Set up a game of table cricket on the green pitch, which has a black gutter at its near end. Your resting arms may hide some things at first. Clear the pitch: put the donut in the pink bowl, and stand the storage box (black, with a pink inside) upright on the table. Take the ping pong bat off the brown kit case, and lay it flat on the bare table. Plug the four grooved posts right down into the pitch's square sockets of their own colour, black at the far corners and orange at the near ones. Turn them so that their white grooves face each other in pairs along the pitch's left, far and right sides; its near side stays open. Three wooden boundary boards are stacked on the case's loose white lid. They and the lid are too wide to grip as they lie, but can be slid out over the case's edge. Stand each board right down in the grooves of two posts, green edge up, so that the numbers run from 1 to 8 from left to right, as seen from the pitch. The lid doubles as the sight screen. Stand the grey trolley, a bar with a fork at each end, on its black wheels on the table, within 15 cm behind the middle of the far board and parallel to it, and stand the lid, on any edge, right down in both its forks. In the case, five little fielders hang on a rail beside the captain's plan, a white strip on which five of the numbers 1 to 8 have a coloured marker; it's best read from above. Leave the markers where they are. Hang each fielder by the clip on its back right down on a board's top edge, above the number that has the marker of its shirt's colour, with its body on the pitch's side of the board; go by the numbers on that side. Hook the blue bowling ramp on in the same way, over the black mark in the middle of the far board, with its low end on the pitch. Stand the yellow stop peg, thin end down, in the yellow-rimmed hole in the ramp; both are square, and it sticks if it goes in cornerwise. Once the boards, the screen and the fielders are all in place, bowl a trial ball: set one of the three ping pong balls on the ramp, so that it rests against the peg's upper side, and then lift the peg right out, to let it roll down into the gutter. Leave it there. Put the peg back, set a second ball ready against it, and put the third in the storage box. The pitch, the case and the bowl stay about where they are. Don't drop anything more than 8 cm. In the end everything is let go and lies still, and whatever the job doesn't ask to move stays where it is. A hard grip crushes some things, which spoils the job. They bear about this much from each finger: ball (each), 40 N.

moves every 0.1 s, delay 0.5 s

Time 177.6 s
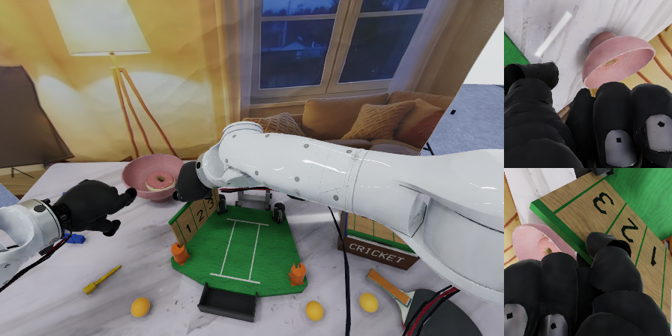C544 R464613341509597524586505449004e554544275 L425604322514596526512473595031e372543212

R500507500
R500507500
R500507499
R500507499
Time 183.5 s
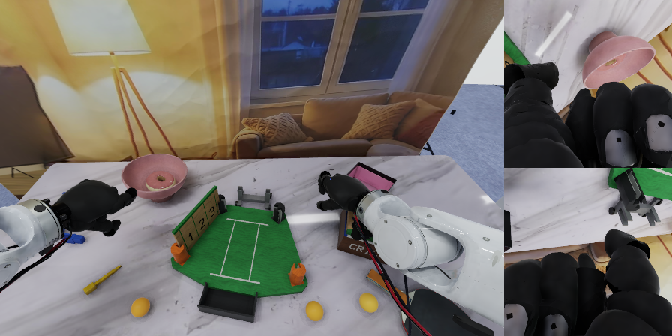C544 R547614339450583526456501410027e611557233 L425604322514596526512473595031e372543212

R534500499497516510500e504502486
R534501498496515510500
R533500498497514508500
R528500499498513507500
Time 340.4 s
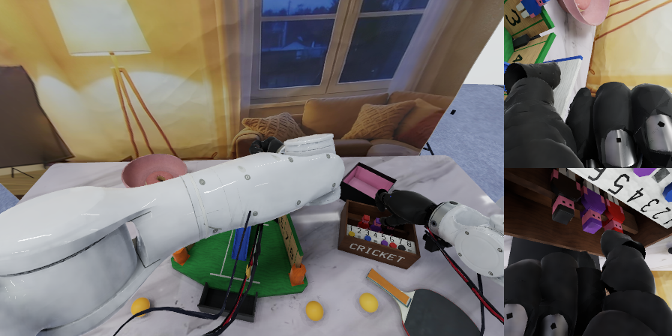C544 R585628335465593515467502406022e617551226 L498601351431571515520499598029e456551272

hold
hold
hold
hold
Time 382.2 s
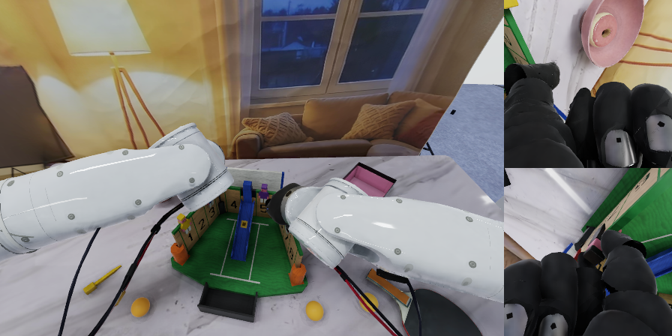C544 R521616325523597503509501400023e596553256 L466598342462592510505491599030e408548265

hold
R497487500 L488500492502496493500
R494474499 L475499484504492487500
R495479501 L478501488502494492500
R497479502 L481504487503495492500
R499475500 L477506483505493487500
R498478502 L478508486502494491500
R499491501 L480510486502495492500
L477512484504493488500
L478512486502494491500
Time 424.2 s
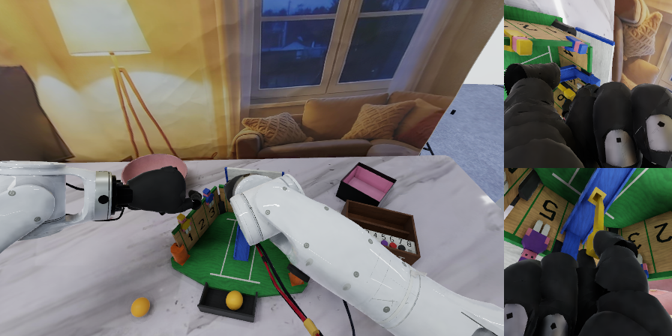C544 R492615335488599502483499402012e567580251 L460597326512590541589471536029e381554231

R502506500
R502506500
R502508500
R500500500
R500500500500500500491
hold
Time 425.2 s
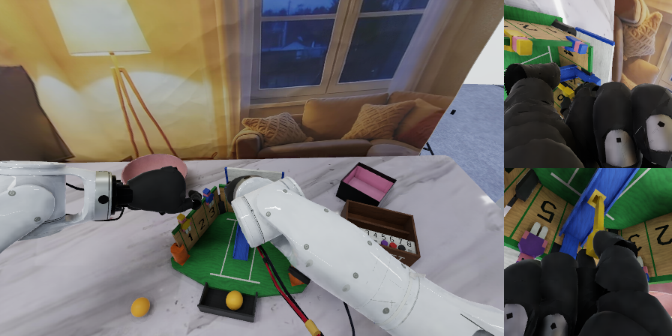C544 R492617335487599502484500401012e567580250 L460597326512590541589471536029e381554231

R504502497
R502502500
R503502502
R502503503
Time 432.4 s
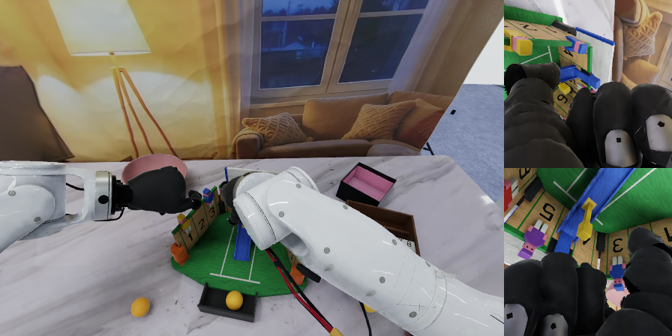C544 R492608325493600496496496400054e573578251 L460597326512590541589471536029e381554231

R497516469495489496500
R489517474497489498500
R480518477499489500500
R476518477499488501500
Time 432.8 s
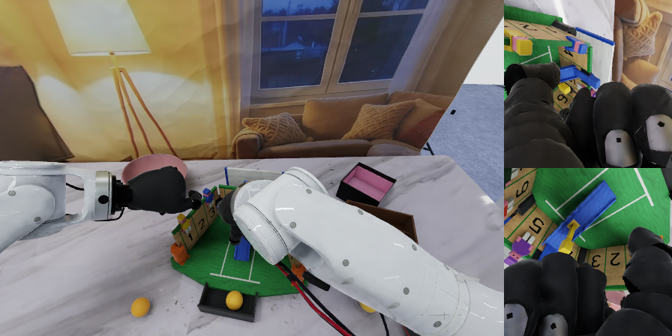C544 R492609313501599488510488401055e576577251 L460597326512590541589471536029e381554231

R473516483500489503500e493503500
R469514488502491504500
R468514489503491504500
R480509492501494503500
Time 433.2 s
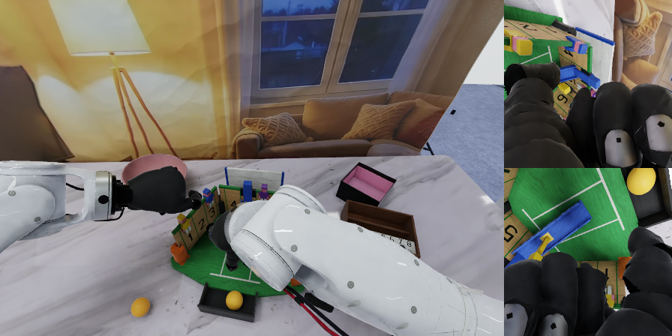C544 R487615303505599485526485405055e576578250 L460597326512590541589471536029e381554231

R481509493501495503500
R472509494503494505500
R465511490503492506500
R480508493501495503500
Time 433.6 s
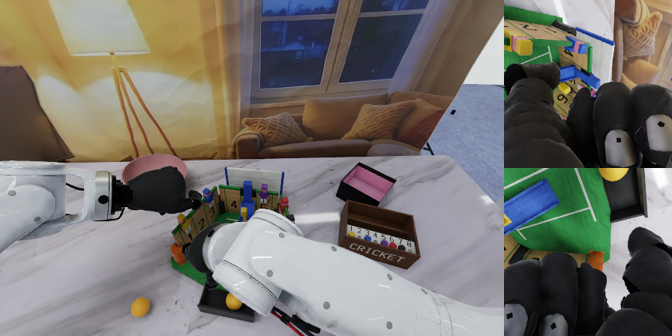C544 R474619298501599490540490409055e573580249 L460597326512590541589471536029e381554231

R481509494501496503500
R472510494503494505500
R466512489503493506500
R481509492502496503500
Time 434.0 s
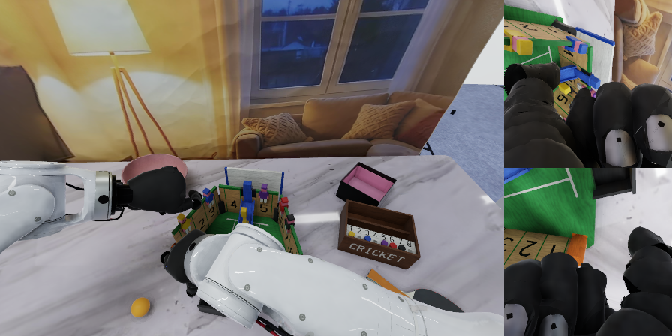C544 R463622296495600494548497413055e568581249 L460597326512590541589471536029e381554231

R482513492501496503500
R475516493503495505500
R473518490502495505500
R482514491501496503500
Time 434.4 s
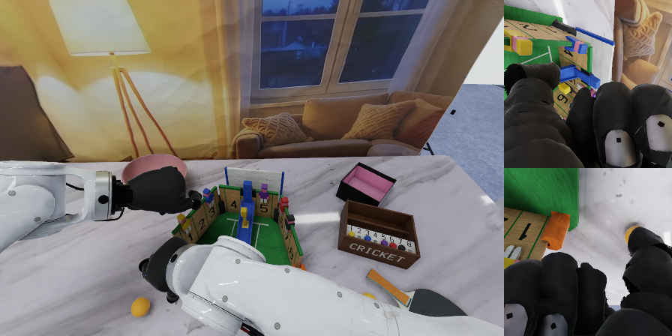C544 R453624294488599497555505416055e563583248 L460597326512590541589471536029e381554231

R488514494501497501500
R490515495501498501500
R491515495500498501500
R493513495500498501500
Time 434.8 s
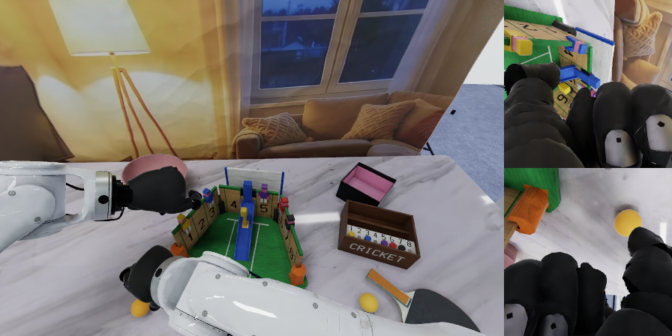C544 R443628292481598500559512420055e558585247 L460597326512590541589471536029e381554231

R494511496
R495510496500499501500
R495509496
R496509497500498500500
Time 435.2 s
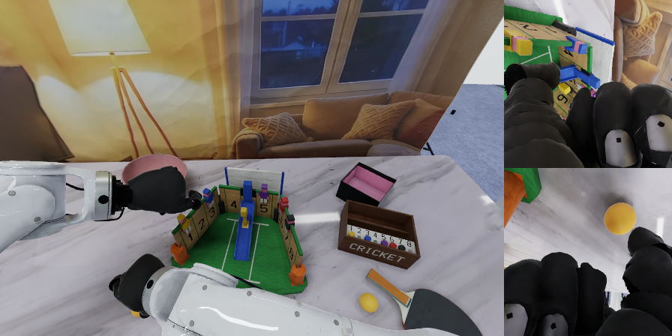C544 R439633290478598501561515422055e554586246 L460597326512590541589471536029e381554231

R496508496
R497507498
R498504498
R500503498
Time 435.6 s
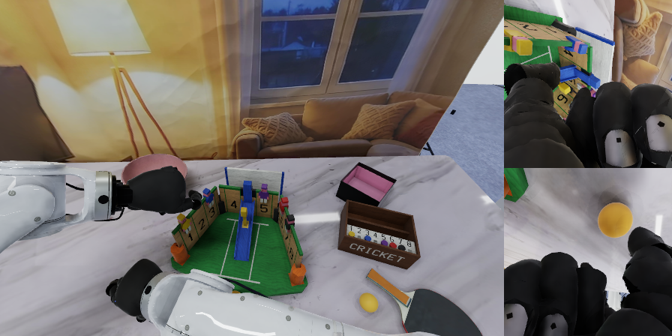C544 R436635290476597502562517423055e552586245 L460597326512590541589471536029e381554231

R500502498
R500502498
R500503498
R500503498
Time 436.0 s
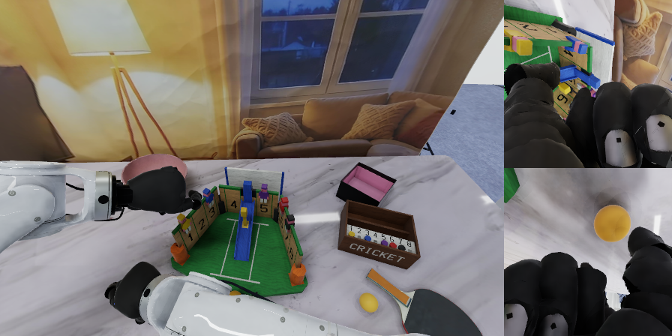C544 R435637289476597502563517424055e551586245 L460597326512590541589471536029e381554231

R500502498
hold
hold
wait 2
R500507500501500501500
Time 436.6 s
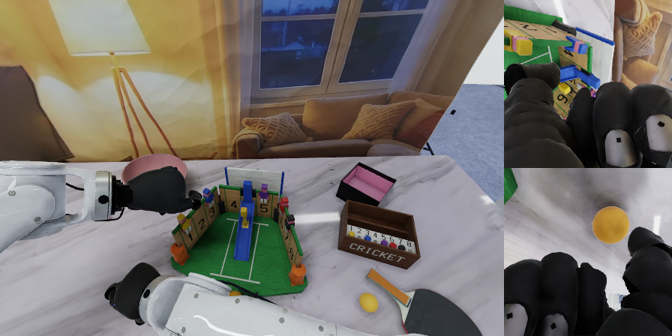C544 R435638289476597502563517424055e550586245 L460597326512590541589471536029e381554231

R499513500
R500517499
R500509500
R500507500
R499507500
R500509500
R500508500
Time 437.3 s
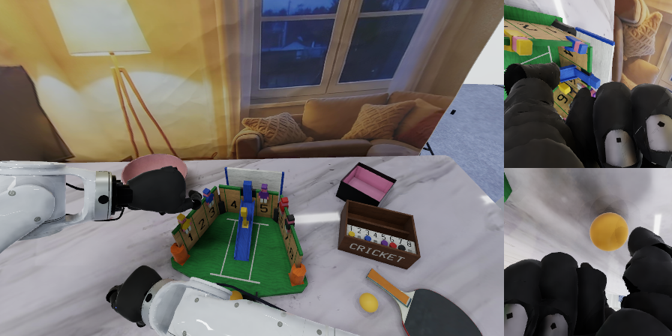C544 R434642289475597503563518424055e550587244 L460597326512590541589471536029e381554231

R500508500
R500508500
R500506500
R500503500
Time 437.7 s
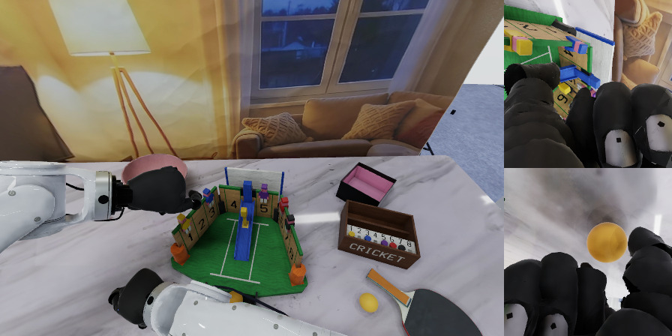C544 R434644289475597502563518424055e548587244 L460597326512590541589471536029e381554231

hold
hold
hold
R501500501500500500460
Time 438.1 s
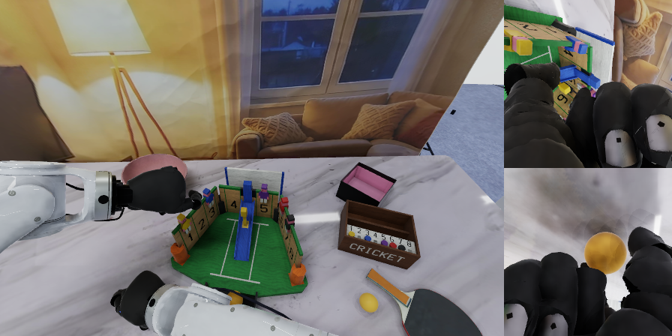C544 R434647289475597502563518424055e547587243 L460597326512590541589471536029e381554231

R500500500500500500460
R500500500500500500468
R501500501500500500468
R501500501500500500468
hold
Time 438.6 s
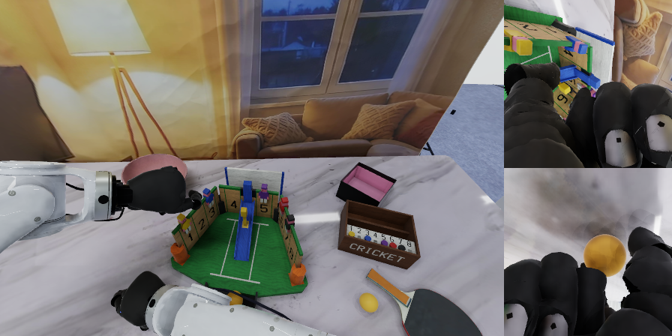C544 R434647289475597502563518424036e547587243 L460597326512590541589471536029e381554231

hold
hold
hold
R502485502501499500490 L492500499498497498500
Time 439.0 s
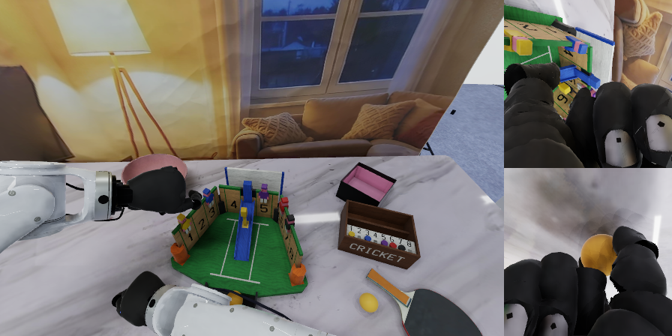C544 R434647289475597502563518424035e548587244 L460597326512590541589471536029e380554231

R504470504 L485500499496493496500
R503463506502499501490 L480500499496491496500
R509466511504499501490 L481500498496491496500
R515470515505498500490 L481500498496491496500
R517471518505498499490 L481500499496491496500
R517471518505498499490 L481500499496491495500
R518471519506498499490 L481500498496491495500
R519472519506498498490 L480500498495491496500
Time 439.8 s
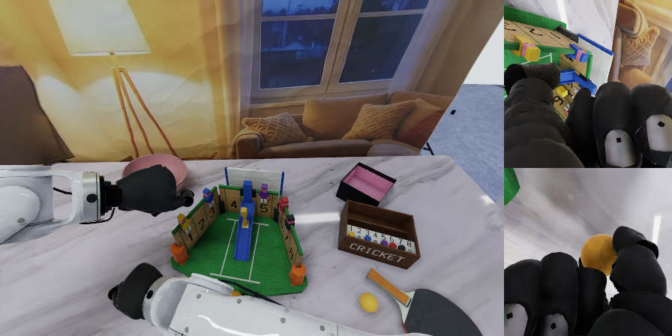C544 R436637290476597504564519426035e552586246 L455597326514591538583468546030e379552228

R520473520506498498490 L481500498495491496500
R520474521506498498490 L481500499496491496500
R521475521506498498490 L481500498496491496500
R521476521507497497490 L488500499498495498500
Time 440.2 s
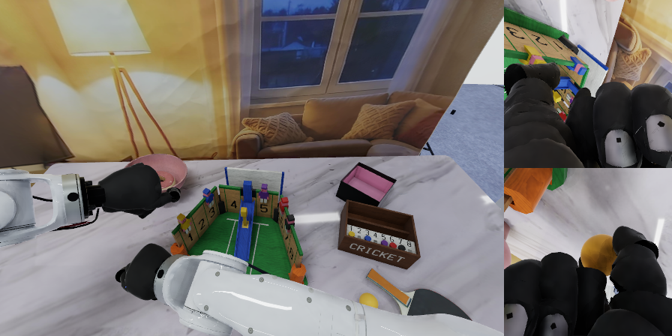C544 R444625297477597511567524430035e560582250 L447597325517593534572465560030e376548223

R522478522507498496490 L495501499
R523479523506498497490
R523481523506498496490
R525483525507498495490
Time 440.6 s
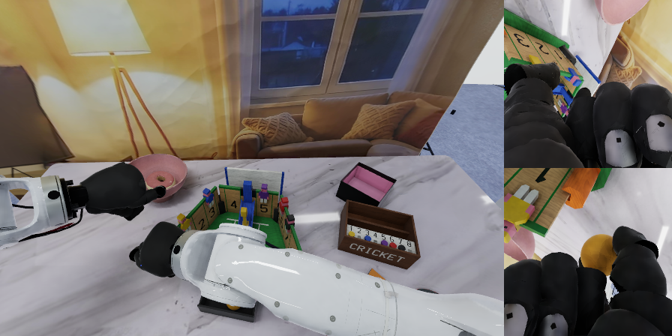C544 R452615305480596518571527435035e567577254 L440596325519594530561465571030e374545220

R524484524507498496490
R526487526507499495490
R526491526507499494490
R526492526507499494490
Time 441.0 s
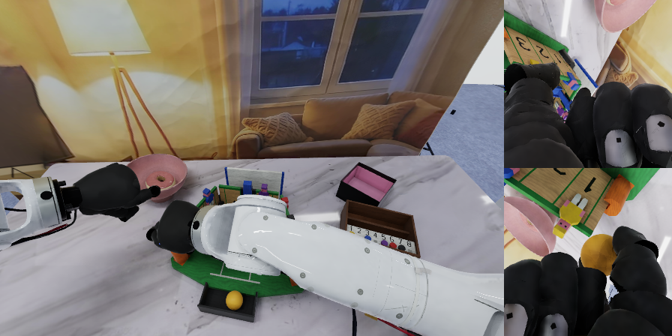C544 R462608314485596525575528440035e574571257 L439596325519594529561465571030e374544219

R527497526507499494490
R527501526507499493490
R528504525506500492490
R526507524505500492490
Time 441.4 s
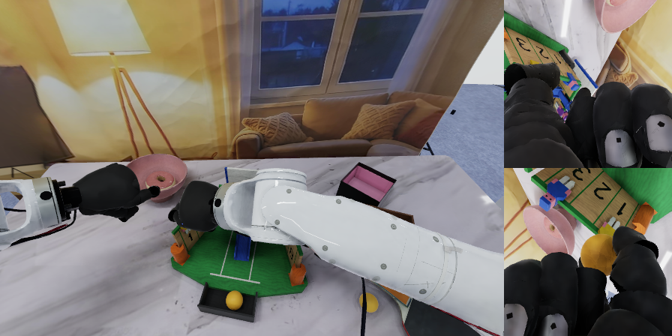C544 R472603323491594534579527445035e579566259 L439597325519594530561465571030e374544219

R525510524505500493490
R523510521504500493490
R517507514503500495490
R510510509502500497490
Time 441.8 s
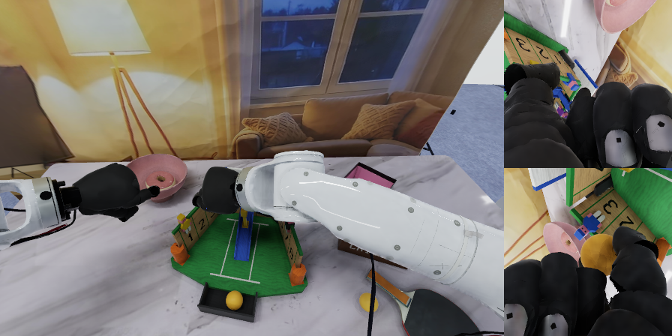C544 R483603333500590543582525449035e583561260 L439596325519594530561465571030e374544219

R507514506
R506514505501501498490
R503512503
R501511501
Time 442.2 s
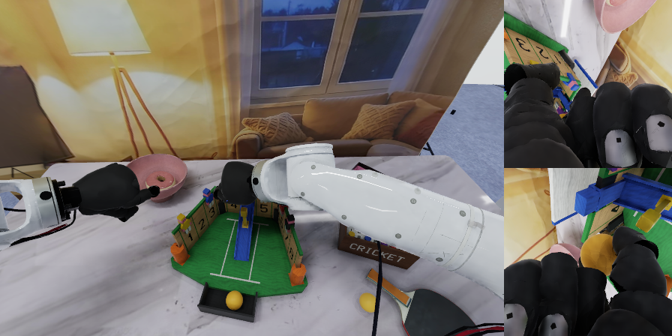C544 R492606341508587549585520451035e584559261 L439596325519594530561465571030e374544219

R501509502500500499490
R501508502
R501507501501500499490
R502507501
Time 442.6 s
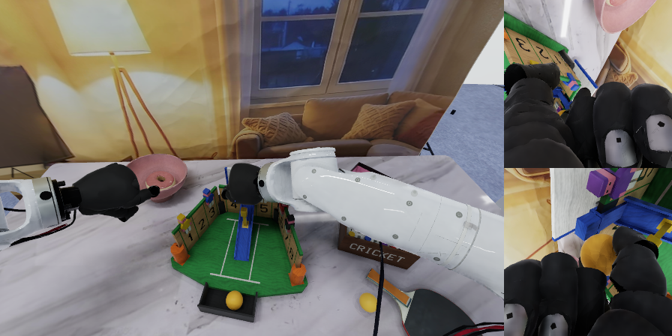C544 R495611344510586550585519450035e584559261 L439596325519594530561465571030e374544219

R501507500
R500504501
R498502500
R498501499
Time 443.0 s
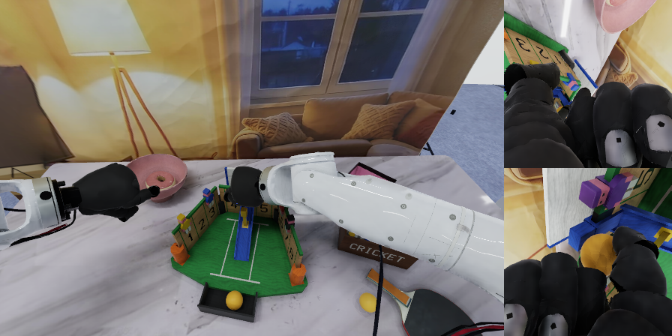C544 R496613345512585551585518450035e583560261 L439596325519594530561465571030e374544219

R498501499
R498501499
R498501499
hold
